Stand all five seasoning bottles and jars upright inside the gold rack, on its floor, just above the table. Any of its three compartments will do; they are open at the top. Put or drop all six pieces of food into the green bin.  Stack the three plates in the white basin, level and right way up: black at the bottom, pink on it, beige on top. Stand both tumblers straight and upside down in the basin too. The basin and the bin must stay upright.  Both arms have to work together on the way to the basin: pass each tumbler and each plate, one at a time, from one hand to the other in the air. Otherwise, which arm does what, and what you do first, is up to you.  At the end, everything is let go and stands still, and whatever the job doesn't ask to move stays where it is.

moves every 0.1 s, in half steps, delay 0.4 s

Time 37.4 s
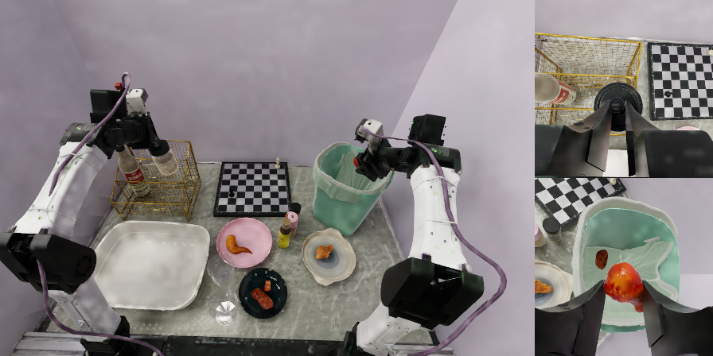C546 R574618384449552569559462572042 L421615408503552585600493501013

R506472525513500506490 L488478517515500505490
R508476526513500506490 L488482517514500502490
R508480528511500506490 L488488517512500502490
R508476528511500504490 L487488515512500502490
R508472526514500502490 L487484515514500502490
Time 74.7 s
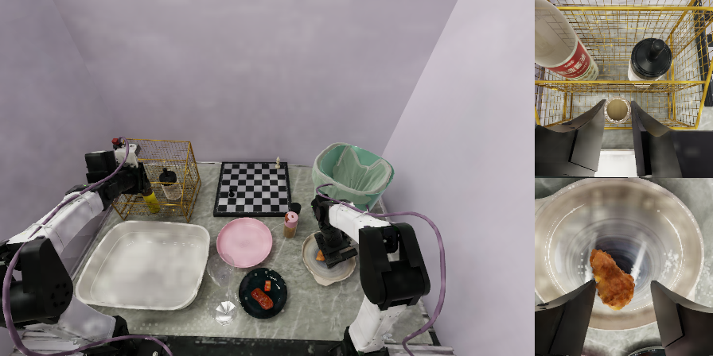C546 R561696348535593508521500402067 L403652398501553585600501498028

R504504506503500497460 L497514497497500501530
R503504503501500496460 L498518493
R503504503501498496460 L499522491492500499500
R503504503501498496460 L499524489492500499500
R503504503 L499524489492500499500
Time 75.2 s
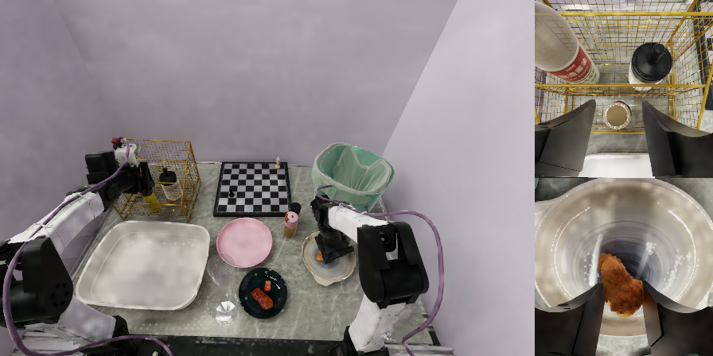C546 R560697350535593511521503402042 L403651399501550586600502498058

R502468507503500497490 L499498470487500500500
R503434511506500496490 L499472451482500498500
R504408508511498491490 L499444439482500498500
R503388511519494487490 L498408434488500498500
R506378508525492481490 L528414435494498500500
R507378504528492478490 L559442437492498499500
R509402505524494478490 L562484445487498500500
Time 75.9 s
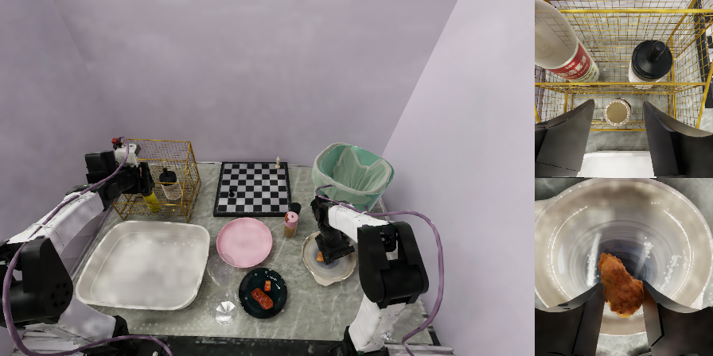C546 R561695349536593509521501402042 L403650397501554584600501499059

R513412504524496478490 L576510455489504503500
R515414505525494476490 L573522463494508506500
R515408507526494477490 L579526465501514511500
R515398507529492476490 L587522467504518512500
R516394508531492476490 L588508474508522513500
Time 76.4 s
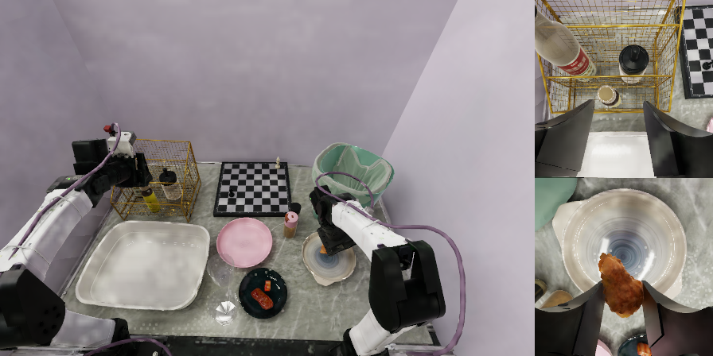C546 R561679348543588520526509404042 L412635390503552586600502495059

R517394506532492475490 L587498480512522514500
R515416507525496481490 L556496485511514512500
R516414508523494480490 L554502482509514511505
R518410508525494481490 L558504483506514513505
R519396506528492478490 L574506480506518513500
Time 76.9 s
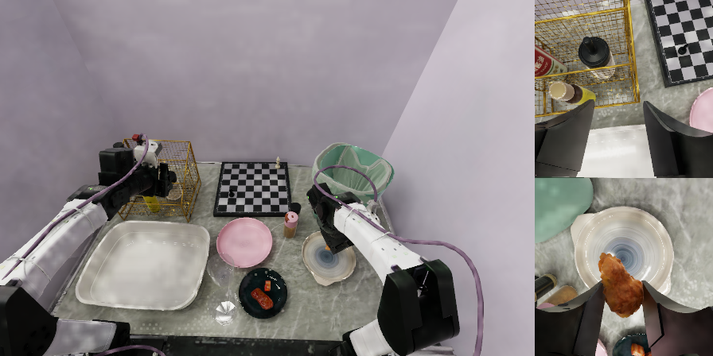C546 R563667347552580531532516407042 L430639386513550586598507481059

R515408507525492481490 L561506482505514510500
R517404506523490480490 L559510481503514509500
R520404504521488480490 L559514481501514511500
R522396503522486478490 L574516480501516511500
R518408504521488482490 L560520484499514510500
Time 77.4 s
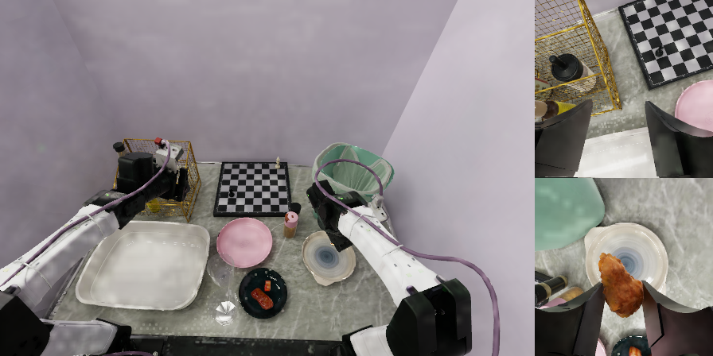C546 R565657347557572540536522409042 L446638383523545586594513468063

R520404504521490482490 L561524486495512509500
R521402507518488483490 L562528491493512508500
R523392507521488482490 L578526488493514508500
R519406506520490485490 L564514490494512504500
R525404508520490485490 L566504492496510501505
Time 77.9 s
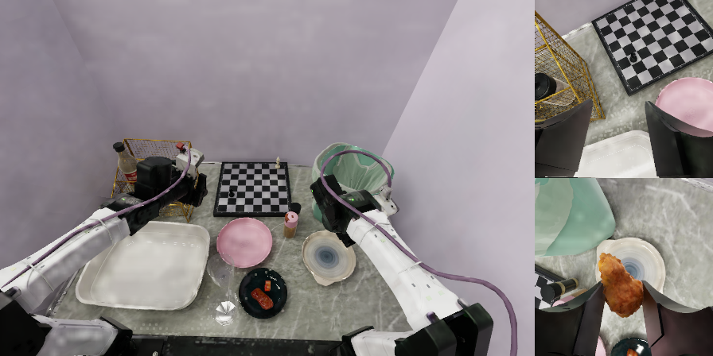C546 R568646346561564547542525413042 L459638380531543584589516458063

R528404511517490487490 L567500495496510499505
R530394518517488487490 L583504491492512498500
R524408516518490489490 L569508489492510499500
R521408526520488492490 L569512489489510496500
R520410534519486494490 L569514489487508496500
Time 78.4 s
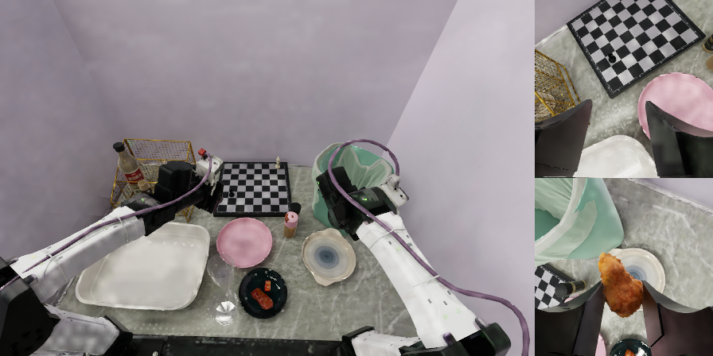C546 R571635347560558554549526417042 L471641378538547580585517450068

R523398545520486496490 L584516488485512493500
R511414544520486498490 L568518485487510496500
R507428557515482499490 L570524479483512494500
R505440569512480502490 L574520480484512492500
R508434585515480505490 L590518481482514490500
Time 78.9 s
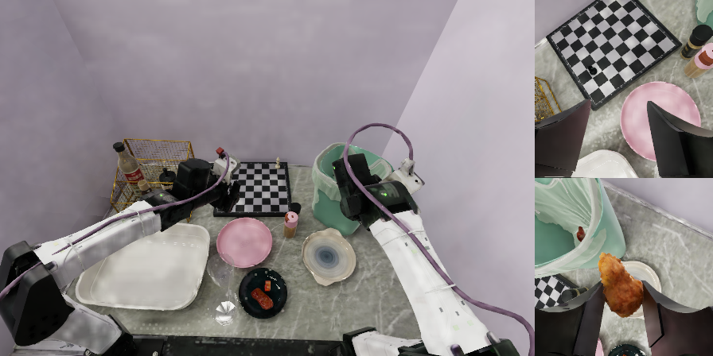C546 R577623349561553558553528420042 L486642378546547575581513443068

R503438573518482504490 L572520479484512492500
R496448577520480504490 L575526478485508495506
R495454585519478506490 L576524481489504496506
R500454603520478509490 L589522485492502498500
R498454588521482507490 L570520485494500500500
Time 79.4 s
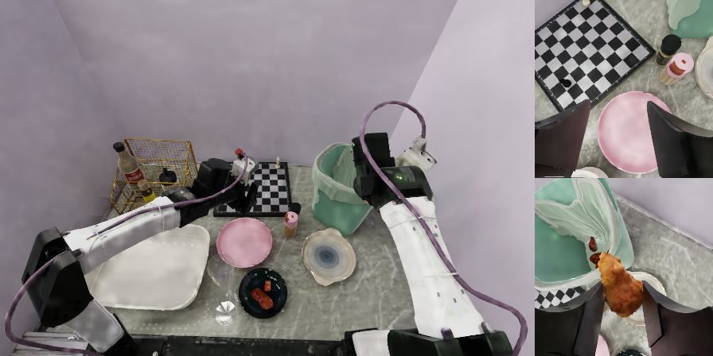C546 R581617359558554561556529422042 L501645376554549568576505435068

R492462588520480509490 L564524490
R490464589522480509490 L562524497497494501500
R493464605525478513490 L577526502498492499500
R494462589525482508490 L559524500498492499500
R489466585524482510490 L554534497497494501500
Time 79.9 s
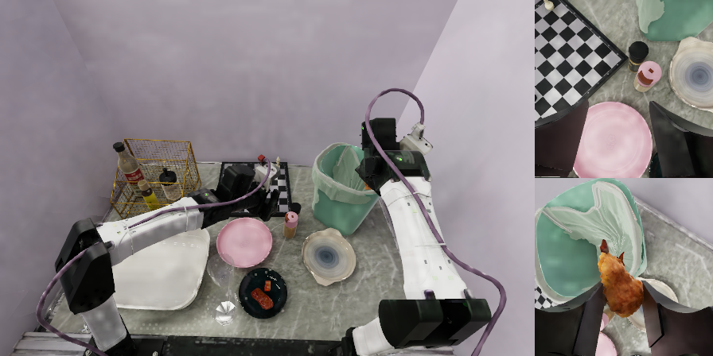C546 R582618370551557564559531425042 L516650372559551562572501431073

R486460580525482508490 L540534500497494501500
R488456580527484509490 L540530507500492500500
R492458575525484508490 L537530508500492500500
R491460566523486506490 L533528502500494500500
R491452552524488504490 L524516497
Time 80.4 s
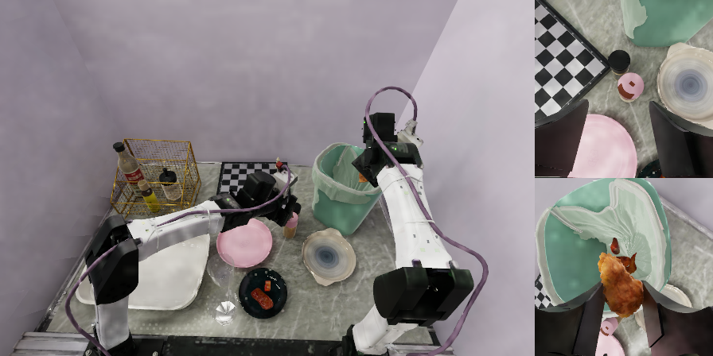C546 R582622382543561567560536429042 L528655372559551562572500431073

R491448547525488502490 L516512501
R493446546525490500490 L510510503
R495446549525490500490 L509514505
R495450549524492497490 L509520505
R495450549524492497490 L507524504
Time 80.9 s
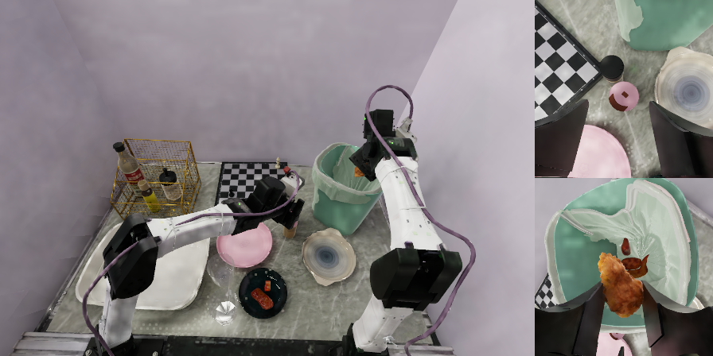C546 R581625389537563568561539431042 L532660373559551563573500432073

R495450547524492497490 L507526504
R494446542524492497490 L506520502
R494444536524492497490 L504514501
R496442532524492497490 L502510501
R494440530524492497490 L500508500
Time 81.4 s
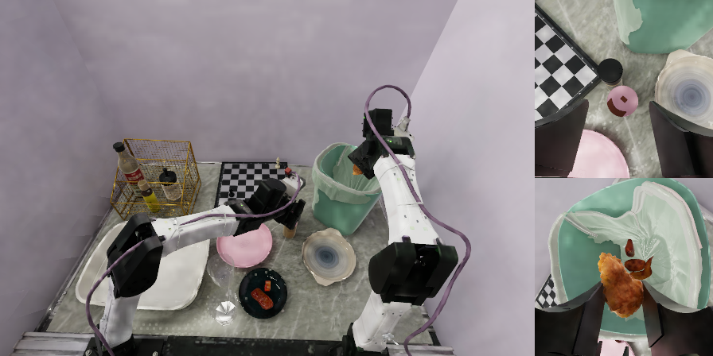C546 R581627393536563569561540431042 L534662374559550563573500432073

R494440530524492497490 L500510500
R496442530524492497490 L501510498
R496442530524492497490 L501510498
R497442528522492497490 L499510497
R497442528522494497490 L499510497
